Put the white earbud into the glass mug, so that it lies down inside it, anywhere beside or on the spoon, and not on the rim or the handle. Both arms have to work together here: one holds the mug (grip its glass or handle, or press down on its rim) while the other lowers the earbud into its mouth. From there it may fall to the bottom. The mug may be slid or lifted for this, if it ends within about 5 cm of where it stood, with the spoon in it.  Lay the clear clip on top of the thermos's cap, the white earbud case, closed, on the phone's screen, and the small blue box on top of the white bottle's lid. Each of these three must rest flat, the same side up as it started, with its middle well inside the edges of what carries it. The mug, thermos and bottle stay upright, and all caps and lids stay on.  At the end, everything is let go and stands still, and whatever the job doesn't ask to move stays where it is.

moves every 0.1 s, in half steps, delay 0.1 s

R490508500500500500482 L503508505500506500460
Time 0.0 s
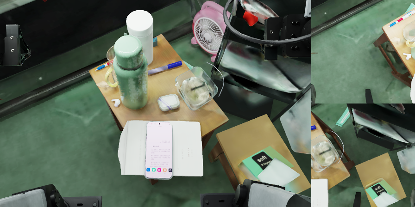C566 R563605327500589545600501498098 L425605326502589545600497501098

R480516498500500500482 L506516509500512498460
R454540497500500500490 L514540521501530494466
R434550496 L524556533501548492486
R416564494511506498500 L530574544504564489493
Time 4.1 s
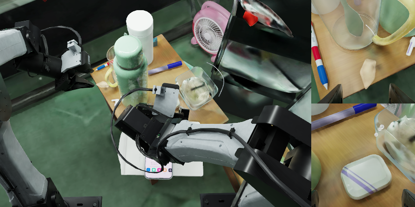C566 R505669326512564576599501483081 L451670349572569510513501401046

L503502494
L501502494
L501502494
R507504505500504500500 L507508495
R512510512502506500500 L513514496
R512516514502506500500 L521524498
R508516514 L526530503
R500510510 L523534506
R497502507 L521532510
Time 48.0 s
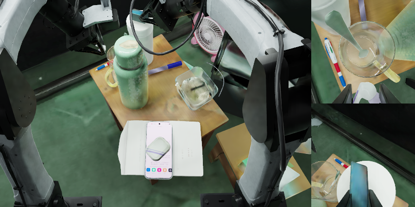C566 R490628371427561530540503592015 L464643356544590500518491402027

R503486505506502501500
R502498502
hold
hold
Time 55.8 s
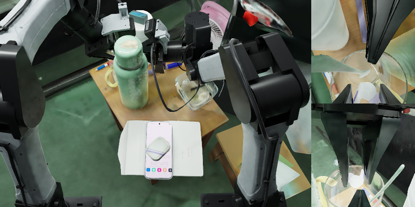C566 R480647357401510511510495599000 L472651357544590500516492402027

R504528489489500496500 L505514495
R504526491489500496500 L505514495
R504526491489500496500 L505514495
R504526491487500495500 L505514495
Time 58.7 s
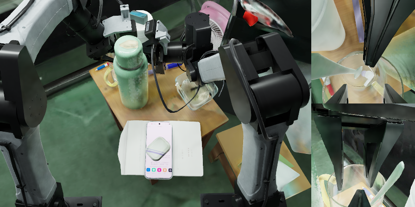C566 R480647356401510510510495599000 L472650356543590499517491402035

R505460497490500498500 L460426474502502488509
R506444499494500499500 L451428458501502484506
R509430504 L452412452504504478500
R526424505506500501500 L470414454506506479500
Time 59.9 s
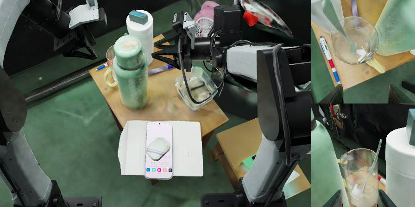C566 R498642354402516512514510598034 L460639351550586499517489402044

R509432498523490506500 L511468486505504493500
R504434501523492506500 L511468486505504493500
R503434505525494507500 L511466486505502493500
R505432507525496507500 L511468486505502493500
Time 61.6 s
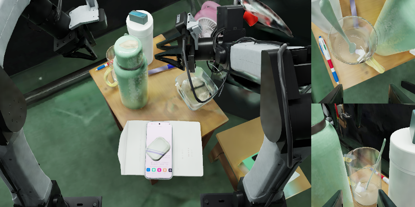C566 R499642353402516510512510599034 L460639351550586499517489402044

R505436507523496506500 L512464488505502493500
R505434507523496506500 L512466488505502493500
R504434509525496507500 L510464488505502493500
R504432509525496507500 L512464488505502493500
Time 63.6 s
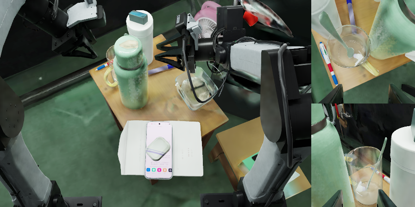C566 R499642353402517510511510599034 L461635349553585500516491402044

R504434509525496507500
R504434509525496507500
R504434509525496509500
R504434509525496509500
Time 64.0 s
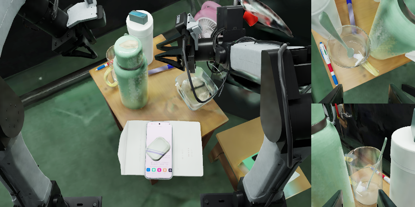C566 R499642353402517510511511599034 L461635349553585500516491402044

R504434509525496507500
R504434509525496507500
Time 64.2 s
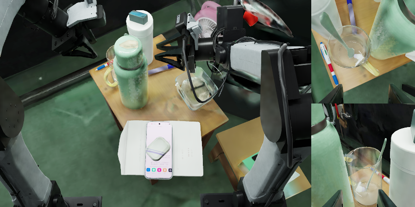C566 R499642353402517510511510599034 L461635350553585501516491402044

done
